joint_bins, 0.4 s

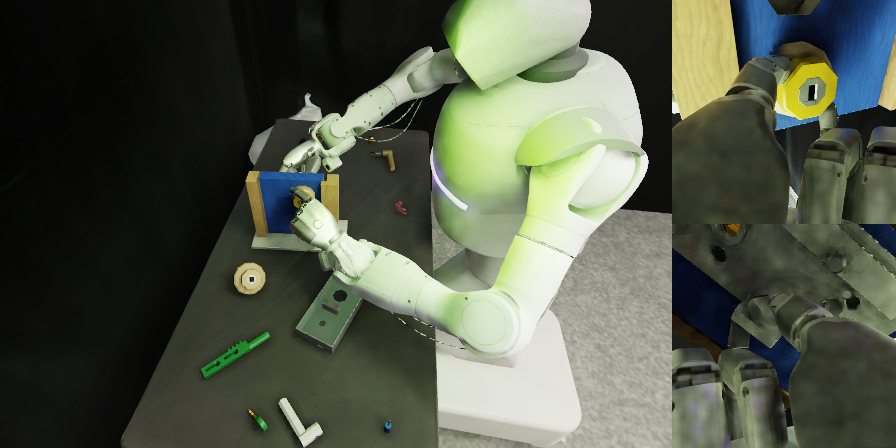R joints 59 -43 13 82 -63 -3 -1, 523 -64 125, 4 83 -56, -97 18 19, 8, tips -45 -84 193, -45 -100 194, -29 -73 101, -9 -76 96, 11 -84 87. L joints 35 -37 34 86 -120 -38 9, 486 14 163, 47 -79 -40, 70 7 71, 42, tips -48 71 197, -48 123 197, -23 80 98, -2 81 92, 15 86 84. Camera 364 727 826, 4 -70 -72, -100 -5 0

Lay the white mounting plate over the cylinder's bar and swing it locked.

128 128 128 128 127 127 128 59 125 133 131 128 127 128 128 128 128 128 128 128 128 128 128 128 128 128 128 129 129 130 156 126 123 129 126 133 129 128 128 128 128 128 128 128 128 128
